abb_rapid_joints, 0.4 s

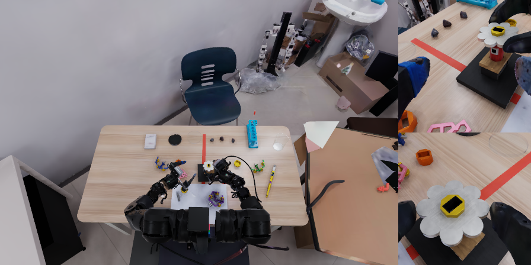R joints 17 16 -33 57 11 25 7, 366 -18 97, 63 67 -38, 73 -69 -1, 63. L joints -20 -37 57 56 -25 -18 -39, 339 81 127, 65 -75 -15, -76 -64 -11, 79. Camera -139 9 1249, 53 2 -85, 1 -100 -2
T_ROB_R: MoveAbsJ [17.4,15.8,-33.1,56.7,11.2,24.9,7.1], vmax, fine, tool0;
T_ROB_R: g_MoveTo 63.0;
T_ROB_L: MoveAbsJ [-20.4,-36.5,56.9,56.2,-24.7,-17.6,-39.4], vmax, fine, tool0;
T_ROB_L: g_MoveTo 79.5;

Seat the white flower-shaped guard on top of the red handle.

T_ROB_R: MoveAbsJ [17.3,15.9,-33.0,56.8,11.4,24.9,7.3], vmax, fine, tool0;
T_ROB_R: g_MoveTo 76.2;
T_ROB_L: g_MoveTo 79.9;
